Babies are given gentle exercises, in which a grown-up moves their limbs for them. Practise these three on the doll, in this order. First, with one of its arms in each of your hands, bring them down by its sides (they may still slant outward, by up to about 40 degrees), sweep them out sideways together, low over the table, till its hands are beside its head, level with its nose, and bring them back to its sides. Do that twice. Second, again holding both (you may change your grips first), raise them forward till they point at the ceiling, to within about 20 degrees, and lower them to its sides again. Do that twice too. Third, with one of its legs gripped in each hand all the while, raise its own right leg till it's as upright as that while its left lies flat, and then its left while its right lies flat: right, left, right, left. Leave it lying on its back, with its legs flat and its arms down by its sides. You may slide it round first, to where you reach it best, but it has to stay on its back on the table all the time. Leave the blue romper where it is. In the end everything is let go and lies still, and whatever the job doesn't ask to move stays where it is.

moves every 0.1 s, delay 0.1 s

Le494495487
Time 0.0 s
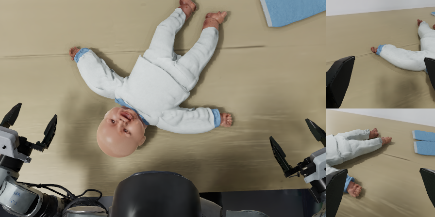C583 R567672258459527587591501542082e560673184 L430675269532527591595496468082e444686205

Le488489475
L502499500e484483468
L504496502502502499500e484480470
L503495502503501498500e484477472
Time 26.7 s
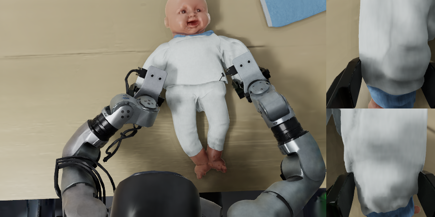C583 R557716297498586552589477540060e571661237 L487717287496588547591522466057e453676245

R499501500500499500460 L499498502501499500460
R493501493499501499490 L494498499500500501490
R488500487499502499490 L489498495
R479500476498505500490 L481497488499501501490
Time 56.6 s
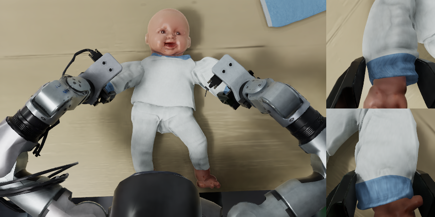C583 R539692283475592531573496569052e573635240 L464692284525593528569504427053e429638241

R491499496521509515490 L511499492518493481490
R490499497522510514490 L512499493519492481490
R490500499523510513490 L513499495520492482490
R490500500524510513490 L513500496520492482490
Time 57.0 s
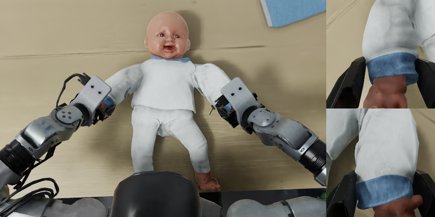C583 R539697277467581549581498558052e580636227 L464697278535582546577502437053e422639227

R490502501524510512490 L513502498521492483490
R491503501524510511490 L512503498522492483490
R492505503525508511490 L511506500523493483490
R494508502525506510490 L509508500523495484490
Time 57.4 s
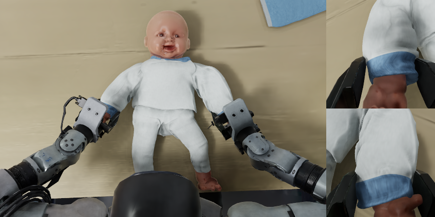C583 R537703273466564569589498546052e581642222 L466704274539565565585501448052e421643221

R497511505525503509490 L506511503524498485490
R499513505524501509490 L503513504524500485490
R500513506522499507490e486543483 L502512506523502487490
R501512505520498506490e483540484 L501511505521503489490
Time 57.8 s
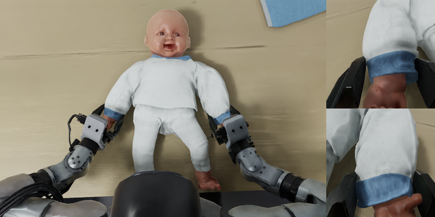C583 R536711273464541584592501539052e580657218 L467712273543541580588499453052e422657221

R501507506515498503490 L500505505516503493490
R501503506512497501490 L500501505512503496490
R500500503507498500515 L500500503506502499515e504510494
R500499501504498500515 L500500501503502500515e502505495
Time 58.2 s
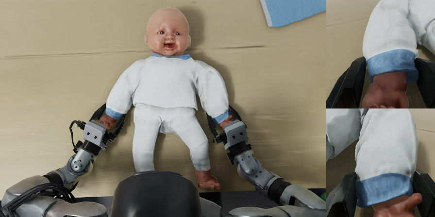C583 R536714274461525589592500540052e575668214 L468715274547523585588499452053e426668220

R500498500502499500512 L501499501501501500512
R503498501 L498497504
R503498501 L498498503
R503498501 L498498503
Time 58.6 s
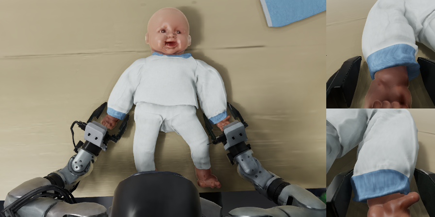C583 R535714274459523588591500542065e574668213 L468715274548522585587499451066e427669219

R502499501 L498499502
R503485491501499498500 L496486490502501502500
R505472480502498497500 L494473479502502503500
R498468476509490489500 L501469471508508511500
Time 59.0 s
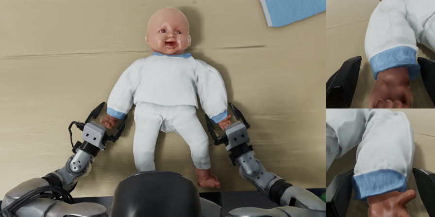C583 R537712272460524588591497542065e576666213 L467712273548522585587502451066e425667218

R492472478516483483500 L509474470513513517500
R490480484521478477500 L513483474517517524500
R491485486521477475500 L512487478518517525500
R493491488521478473500 L512492481518517526500
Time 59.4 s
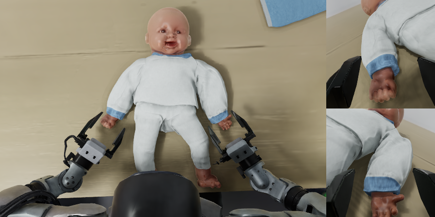C583 R535703265447517583578471555065e580658211 L468704264555522581575528441066e421657216

R495494489522478472500 L510495482518517527500
R494496491522478473500e502492500 L510496484518517527500
R495497492522478473500e502492500 L510497485518517527500
R496498494522478472500 L510497487518517526500
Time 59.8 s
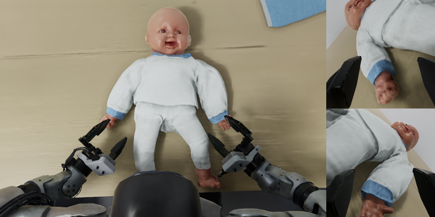C583 R533700261430514570547435560065e581654212 L471702259563526573547562437066e420650216

R496498495523478472500 L510497488519517526500
R494498495523478473500 L510498488519517527500
R494499495522478473500 L510499488519517527500
R495499496522478473513 L510500489519517527511
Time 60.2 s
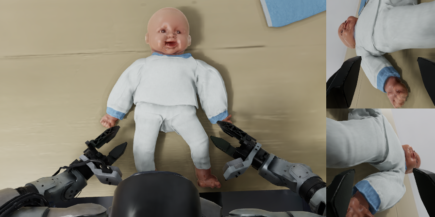C583 R531700259419522554507411546065e582650213 L474701255568534565510584446066e420645216

R495500496523478473513 L509501488518517527511
R495501497523478473507 L508502489518516527506
R495502497523478473500 L508502489519516527500
R495502498523478474500 L509502490519516526500
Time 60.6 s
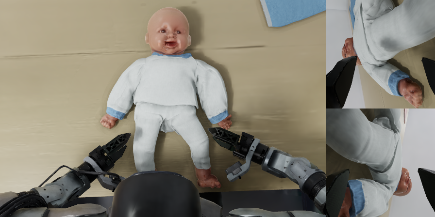C583 R529700256415536538469407517077e583646215 L477701252568544559471589467077e420643216

R495503498523478474500 L509502490519516526500
R495504499522480476500 L509503492518515524500
R496505500520482478500 L508504492516514522500
R497505501515487484500 L506505494512511515500e499511492
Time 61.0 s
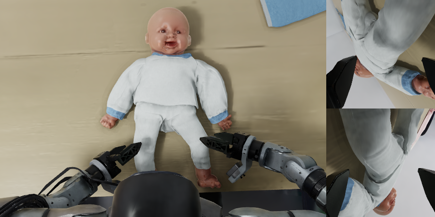C583 R527702255419551528443420482077e583643216 L480703249563554556439579493077e420646214

R499506502511491489500 L504506494508507510500e500510492
R500504503506496494500 L503503498505504505500
R500501503503499498500 L503499502504502502500
R500499502
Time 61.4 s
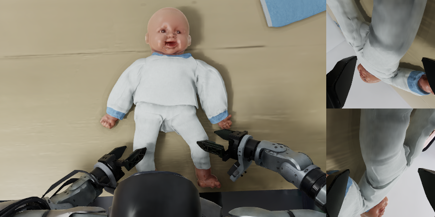C583 R527704254423558526436430467077e583643216 L481705248560557556430571504077e420649212

R499498502 L501500498
R499498502 L501499498
R500499502 L501499498
L501499498
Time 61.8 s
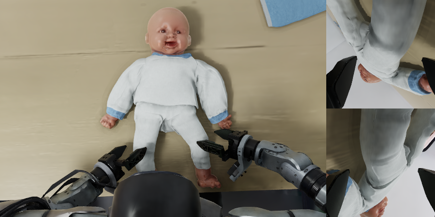C583 R526704254423558526436431467077e583643216 L481705248560557556429570505077e420649212

hold
hold
hold
hold
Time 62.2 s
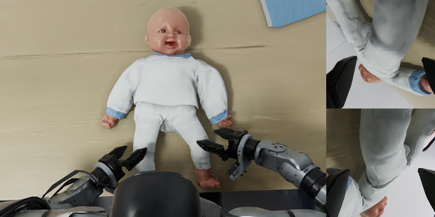C583 R526704255423558526436431466077e583644216 L482704248561556556429571505077e420650212

hold
R494506498501501497500 L506506500500501504500
R488512495502501494500 L511513500501502507500
R481517493504501490500 L516519500501504510500
R480522493504501488500 L515524501502504513500
R484518495503501492493 L511520501501503510492
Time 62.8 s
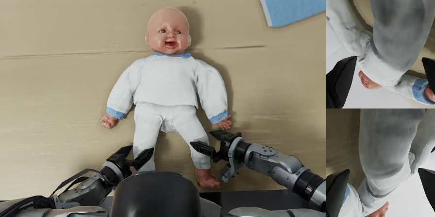C583 R522708254428563530430436467077e582648216 L486708248558560555425566507077e421657212

R490513496501500496493 L507516500500502506492
R496507497500499498495 L501509500500501503500
R499504498 L501505501
R500502498500499499460 L500502501500500501460
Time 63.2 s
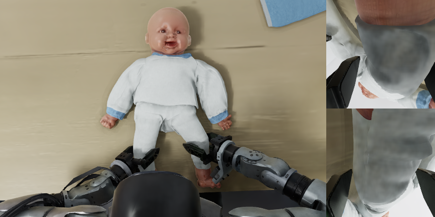C583 R519712253432566532427440466071e581654216 L489713248555564554421561509069e423663213

R499501498500499500460 L500501501500500501460
R500502498500500499460 L499502501499499501460
R500502499500500499460 L499501501499499501460
R500501499500500499460 L499501500500500501460
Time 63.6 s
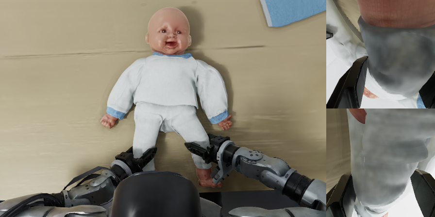C583 R518712253431565531428440466055e581654216 L489713248556563554422561510050e423664213

R500501499500499499460 L500501500500500501460
L500501500500500500460
R500501499500501499490 L499497499495499501490
R499500499 L499493499490499502490
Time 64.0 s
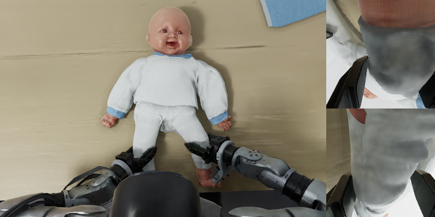C583 R518712253431566531427441466055e581654216 L489713248555564554421561509049e423663214

R496499498499507500490 L500486499482500503490
R493499497498511500490 L499483499477500503490
R490499497498515499490 L499480498473501504490
R489498498498517499490 L500480497471500504490
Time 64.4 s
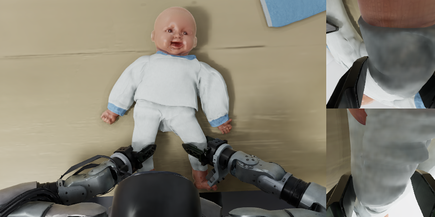C583 R517712252434566536425440472055e581656214 L489708249553575539419559498049e422658219

R491498499498515499490 L501480498470500503490
R493498500499512498490 L501480499469499503490
R497499501499507498490 L502481502469498503490e508502520
R499499501500504499490 L503481504470497503490e511508522
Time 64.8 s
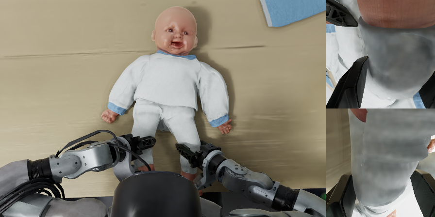C583 R513712251442568545421440487055e579661211 L489701251550586513417552479049e423652228

L502481507470497503490
L501481510471496504490
R499499499 L501482513471495504490
R498499499 L501483515471495504490
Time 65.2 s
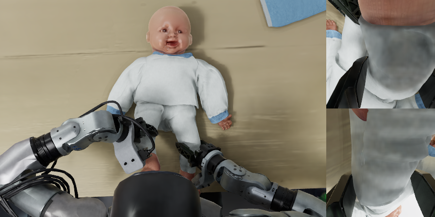C583 R513712252444568546420441489055e578662211 L491695253548586484417539461049e428655237

R498499499 L500485517471495503490
R499499499 L500486519471495503490
R499499499 L500488519473495502490
L500489519474495502490e522481522
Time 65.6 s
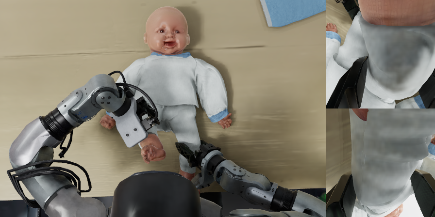C583 R513712252444568547420442489055e578662211 L492690258547578458417522448049e435656246

L499492515481495502490
L499495511486496501490
L500498506493497500490
L499498504497498500490
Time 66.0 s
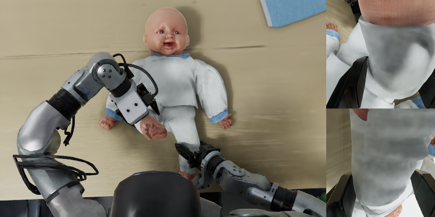C583 R513712251443568546420441488055e578662211 L491688262547568444419509442050e440651252

L499498502
L499498503
L499498503
L499498504
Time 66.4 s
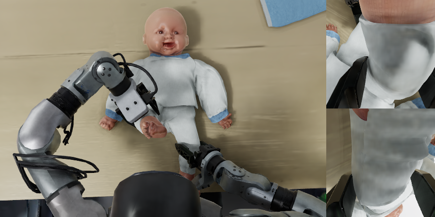C583 R513712251443569546420442488055e578662211 L491688262548566443419509442050e441650252

L499498503
L500498502
L500499502
hold
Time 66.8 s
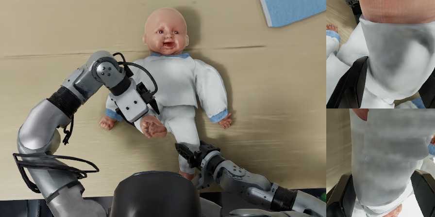C583 R513711251443568546420441488055e578662211 L491688262548566443419508442049e441650252

hold
hold
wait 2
L500501497504501500490
L499502494508501500490
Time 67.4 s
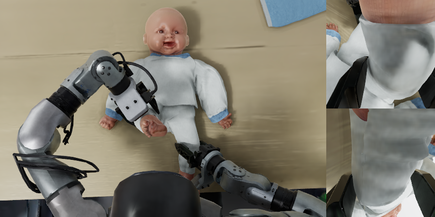C583 R513711251443568546420441488055e578662211 L491687263548566443420508441049e440649252

L499506488516502499490
L499508484521503498490
L499511481525504498490
L499513480526504498490e479486480
